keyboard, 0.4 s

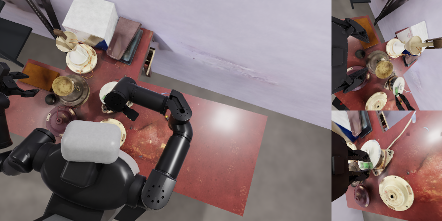R -295 1159 290, -29 93 20, -56 0 -83, 26. L -681 1079 377, 43 83 36, 66 -1 -75, 92. Camera 1307, 0 98 21, 100 0 0

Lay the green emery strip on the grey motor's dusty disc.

R> a1 r9 s1 z15
